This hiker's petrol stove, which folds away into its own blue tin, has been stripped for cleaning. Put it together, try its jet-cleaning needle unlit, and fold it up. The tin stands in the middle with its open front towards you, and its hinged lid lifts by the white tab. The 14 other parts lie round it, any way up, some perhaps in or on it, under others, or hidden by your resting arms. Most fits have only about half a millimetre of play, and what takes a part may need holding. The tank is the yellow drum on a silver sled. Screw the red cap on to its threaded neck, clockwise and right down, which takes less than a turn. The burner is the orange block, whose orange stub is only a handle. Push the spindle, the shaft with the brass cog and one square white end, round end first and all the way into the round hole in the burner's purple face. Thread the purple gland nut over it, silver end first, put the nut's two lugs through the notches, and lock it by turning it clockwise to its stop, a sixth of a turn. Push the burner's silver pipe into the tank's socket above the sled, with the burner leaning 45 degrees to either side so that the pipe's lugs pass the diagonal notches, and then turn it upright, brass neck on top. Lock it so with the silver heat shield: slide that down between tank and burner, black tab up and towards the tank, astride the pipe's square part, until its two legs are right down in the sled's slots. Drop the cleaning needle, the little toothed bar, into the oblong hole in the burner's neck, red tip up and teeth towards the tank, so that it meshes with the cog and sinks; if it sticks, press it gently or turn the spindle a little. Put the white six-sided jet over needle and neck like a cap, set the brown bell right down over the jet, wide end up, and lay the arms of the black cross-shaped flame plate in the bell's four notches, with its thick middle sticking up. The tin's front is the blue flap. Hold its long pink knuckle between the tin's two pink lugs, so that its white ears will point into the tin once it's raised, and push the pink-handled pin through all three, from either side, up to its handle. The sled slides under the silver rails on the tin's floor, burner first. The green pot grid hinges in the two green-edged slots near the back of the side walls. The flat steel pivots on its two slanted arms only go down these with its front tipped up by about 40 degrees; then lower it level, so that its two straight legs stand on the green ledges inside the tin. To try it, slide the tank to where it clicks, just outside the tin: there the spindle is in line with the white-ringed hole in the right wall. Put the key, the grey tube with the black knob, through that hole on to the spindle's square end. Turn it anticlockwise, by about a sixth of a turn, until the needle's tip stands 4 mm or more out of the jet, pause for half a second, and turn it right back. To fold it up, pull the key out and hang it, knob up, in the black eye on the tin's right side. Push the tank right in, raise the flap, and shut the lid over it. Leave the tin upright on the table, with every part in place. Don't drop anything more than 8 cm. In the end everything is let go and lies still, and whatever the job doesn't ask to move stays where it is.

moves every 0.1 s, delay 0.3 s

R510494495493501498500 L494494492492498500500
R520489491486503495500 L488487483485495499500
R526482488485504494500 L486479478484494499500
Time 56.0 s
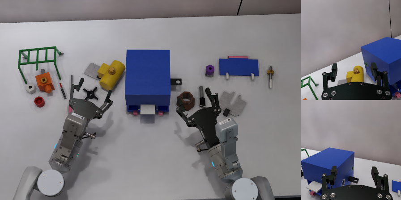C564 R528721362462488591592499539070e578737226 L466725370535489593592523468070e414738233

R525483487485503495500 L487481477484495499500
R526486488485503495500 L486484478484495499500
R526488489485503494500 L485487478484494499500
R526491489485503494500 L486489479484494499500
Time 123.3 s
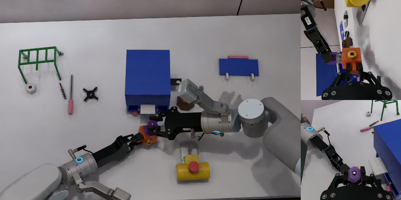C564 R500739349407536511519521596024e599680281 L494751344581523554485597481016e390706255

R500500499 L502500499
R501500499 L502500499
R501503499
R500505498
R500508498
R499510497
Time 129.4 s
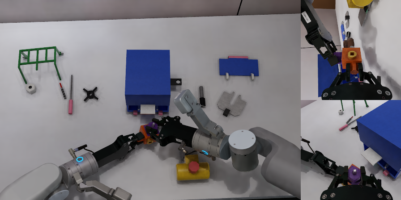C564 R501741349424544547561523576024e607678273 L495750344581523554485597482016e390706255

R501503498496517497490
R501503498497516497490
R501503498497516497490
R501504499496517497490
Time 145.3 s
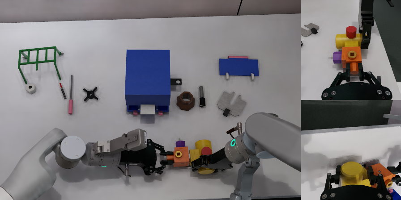C564 R536754322460592499408460495055e609658271 L515751330594535507507500400016e403708266

R502502499
R504495500
R505487501
R507472502
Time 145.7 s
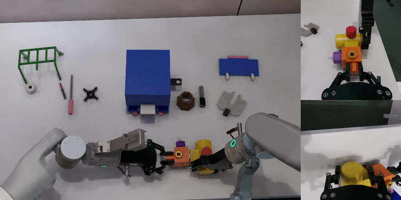C564 R536754322461592499408461495055e610658271 L515751330594535507507500400016e403708266

R507461503
R506458507502501499475
R505461509502502498475
R507471518503507495483
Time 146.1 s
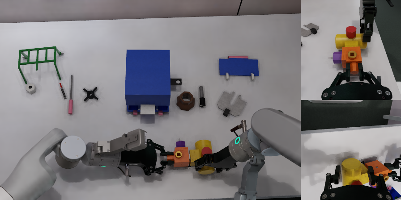C564 R539746322461592498408461495055e611655269 L515751330594535507507500400016e403708266

R510480529504511492500
R514492543505517488500
R518500553506521485500
R520505556506522483500
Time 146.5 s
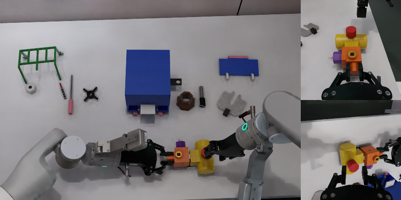C564 R542734328467594504406467503031e609649268 L515751330594535506507500400016e403708266

R519506556506523482500
R516510548505520484500e465507530
R512512541504517487500e467513527
R508521529503512492500
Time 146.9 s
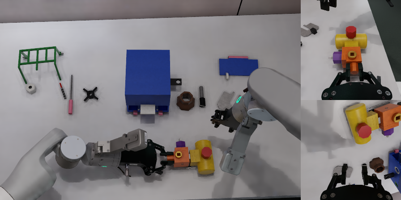C564 R550735350493598519406487533031e599646277 L515751330594535506507500400016e403708266

R504526519502507494500
R503529509500503496500
R501529504
R501521501
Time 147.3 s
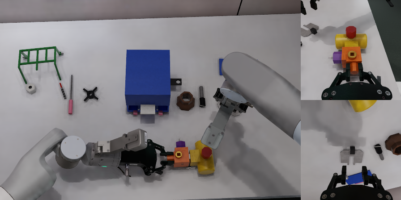C564 R554742363510597524413497549031e588649285 L515751330594535506507500400016e403708266

R501514500
R501506501
R501502501e503506500
Re503504500
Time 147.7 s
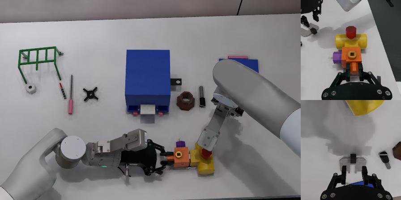C564 R554750364512597523413499550031e585654288 L515751330594535506507500400016e403708266

hold
hold
hold
hold
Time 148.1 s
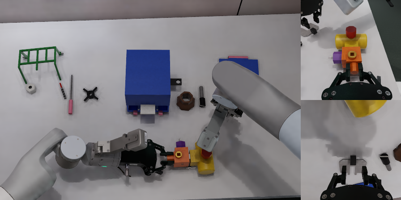C564 R554751364512597523413499550031e585655288 L515751330594535506507500400016e403708266

hold
R501507502501501500500
R501513502
R502515501
R502512500
R502509501
R501509501
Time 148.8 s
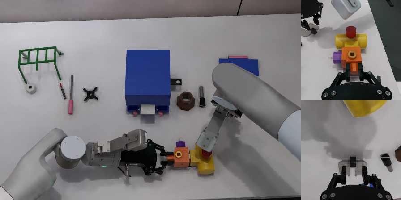C564 R554754365512596524414498551031e585657289 L515751330594535506507500400016e403708266

R501509501
R501509500
R501508500
R500506500
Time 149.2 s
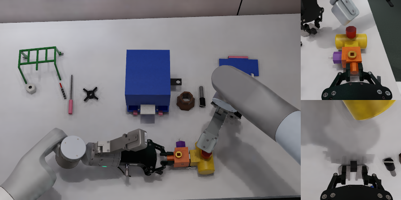C564 R555757365512596524414498551031e584659289 L515751330594535506507500400016e403708266

R500504500499500500469e501507501
R500502500499500500469e501506500
R500501500500500500481
R501501499500500500488
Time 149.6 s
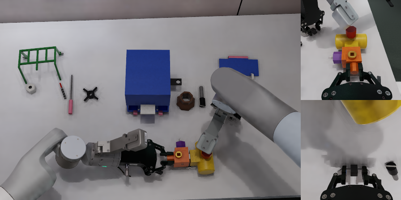C564 R555759366512596524414499551020e584660290 L515751330594535506507500400016e403708266

R500501499500500500488
R500501499500500500488
hold
hold
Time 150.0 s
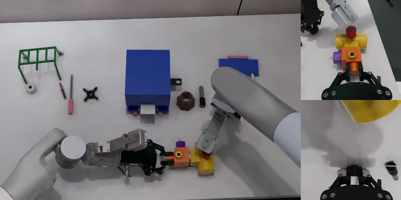C564 R555759366512596524414498551014e584661290 L515751330594535506507500400016e403708266

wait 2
R500494500
R500486501
R497474505498502503490
R494466509497504506490
R493468511496508511490
R491474509494510515490
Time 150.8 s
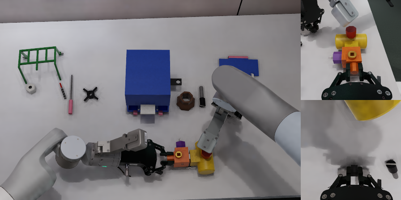C564 R554754366510597520415498552014e584660289 L515751330594535506507500400016e403708266

R486482495490514522490
R480487482487517528490
R477487473487517528490
R474486471488517526490e527499485
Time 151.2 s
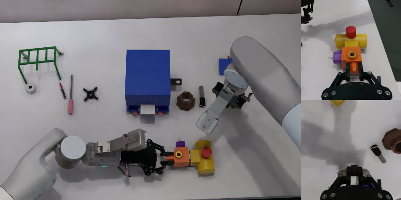C564 R549745366491599510424487564014e586659288 L515751330594535506507500400016e403708266

R469484469490514523490e526494484
R471482471493511518490
R472478473494509516490
R473476475494508515490
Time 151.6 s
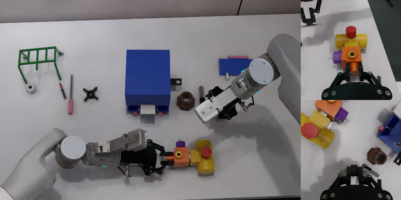C564 R538740355456590499449476583014e595661284 L515751330594535506507500400016e403708266

R479474479492509518490
R483473481490509522490
R494475486487509524490
R500477488486509526490
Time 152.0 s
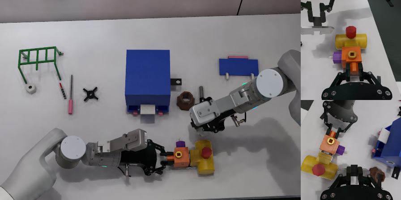C564 R526730344436576497466475591014e603661277 L515751330594535506507500400016e403708266

R507481492485510526490
R511486492484509525490e510516489
R511497491487506518490e507512491
R510508489491504511490
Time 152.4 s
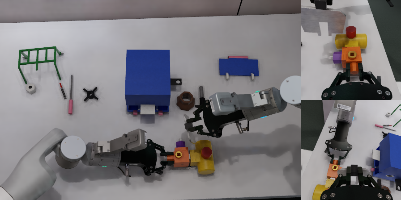C564 R525719339412547495486485598014e609666272 L515751330594535506507500400016e403708266

R505515485495502507490
R501520481497502504490
R499516485498501502490
R500510489
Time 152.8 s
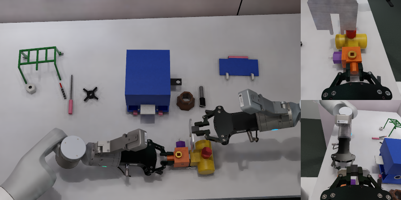C564 R528720335404528496495497600014e612671268 L515751330594535506507500400016e403708266

R500503496
R500501498
hold
hold
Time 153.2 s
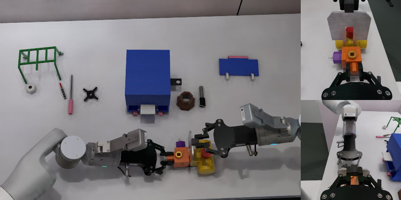C564 R528725331404526496496499600014e614673266 L515751330594535506507500400016e403708266

R501501499499500500490
R501502499499499500490
hold
hold
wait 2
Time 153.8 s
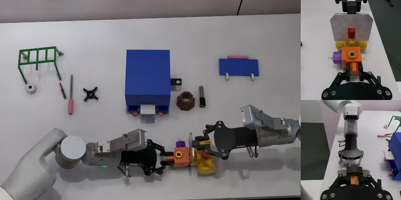C564 R528726330404526495495499600014e614673266 L515751330594535506507500400016e403708266

R500502500
R500506500
R500506500
R500507500
R500507500
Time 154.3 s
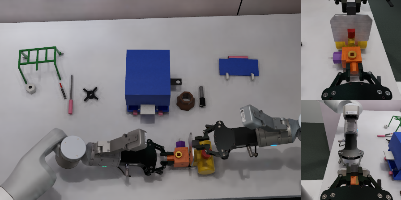C564 R528726331404526495495499600014e614674267 L515751330594535506507500400016e403708266

R500507500
R500507500
R500507500
R500506500
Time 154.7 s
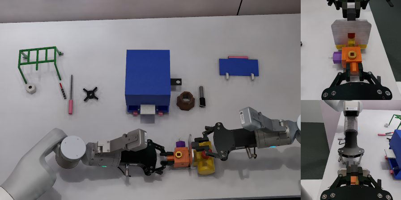C564 R528729330404526495495499600014e613675267 L515751330594535506507500400016e403708266

R500506501
R500507501
R500507501
R500507500
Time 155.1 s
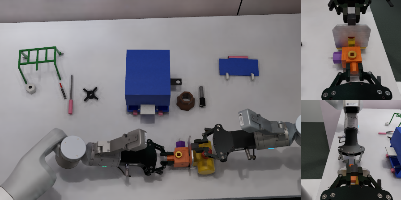C564 R528731330404526495495499600014e612676268 L515751330594535506507500400016e403708266

R500507500
R500506501
R500507501
R500507500
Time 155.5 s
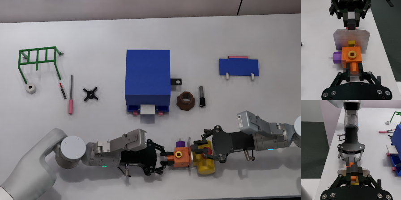C564 R528734330404526495495499600014e612677269 L515751330594535506507500400016e403708266

R500506500
R500507500e495499506
R500508501e495500506
R500506501
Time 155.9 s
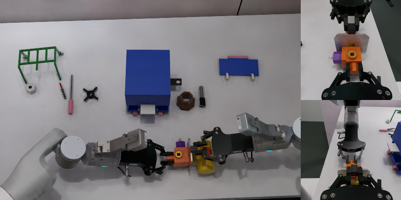C564 R528736330404526495495499600014e611678269 L515751330594535506507500400016e403708266

R500505500500499500490
R500506500
R499506501
R499506500
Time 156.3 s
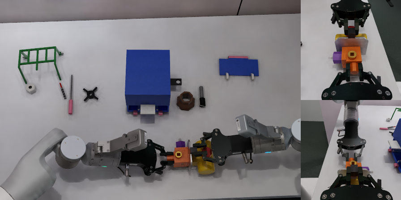C564 R528738330404526495494499600014e610678271 L515751330594535506507500400016e403708266

R500506500
R500505500
R500503501
R500502500
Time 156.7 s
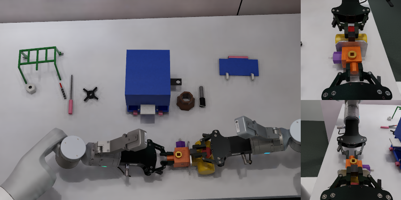C564 R528741330404526494494499600014e609679271 L515751330594535506507500400016e403708266

R500500500
hold
hold
hold
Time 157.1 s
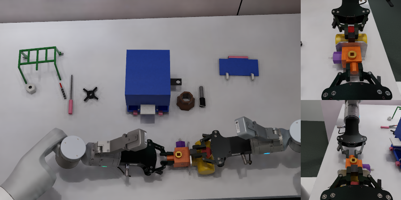C564 R528741331403526494494499600014e609680272 L515751330594535506507500400016e403708266

R500500500500500500514 L500500500500500500514
R500500500500500500512 L500500500500500500506
R500500500500500500510
hold
hold
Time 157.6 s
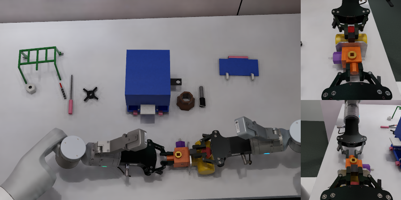C564 R528741331404526494494499600023e609679272 L515751330594535506507500400023e403708266

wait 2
R507496500 L493498500
R513493501 L486495500
R519489503 L476493504500496500500
R522487504 L470491506500493500500
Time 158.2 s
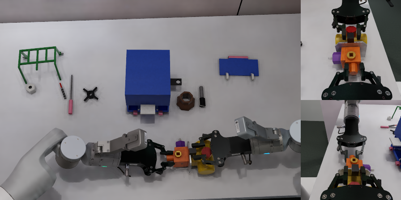C564 R529741330404526494494500600024e609679271 L515751329594535506506500400022e402707265

R515491503 L463496515498483501500
R506496503 L460501524497473501500
L458504526497469502500
L458505526497468502500
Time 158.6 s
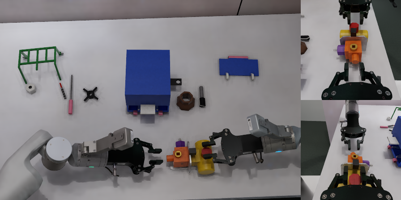C564 R536737331404526494494500600024e611678270 L503748333592535518519499402022e395706260

L458505526497467501492
L458506526496467501492
L458506525496467501494
L459504526497468502500
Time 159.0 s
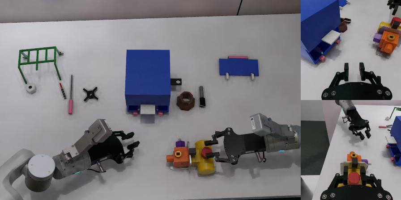C564 R536737331404526494494500600024e611678269 L486749345573539556562497422020e387707250

L460505526496468502500
L461504528497467501500
L461504528497467501500e526524509
L461505528496467501500e532524513
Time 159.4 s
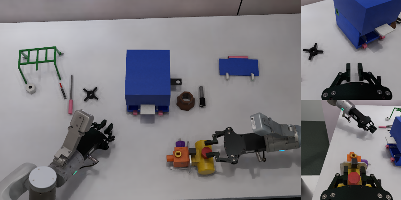C564 R536737331404526494494499600024e611678269 L468752357538544582592496460015e389711247

L462505527497468500500
Re498496503 L464505527497470500500
Re498495503 L470504523497475500500
L476500520499480500500
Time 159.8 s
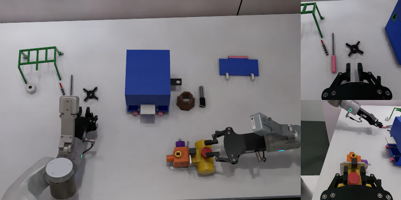C564 R536737331404526494494499600024e611677269 L451753368495548588600498506015e399719252

L484500513499487500500
L489500509499491501500
L494500505500495500500
L497499502
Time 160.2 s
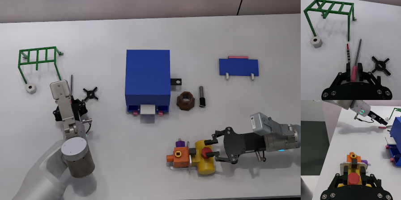C564 R536736331403526494494499600024e611677270 L441754376471550581594499534015e410721259

L497499500
L498500500
hold
hold
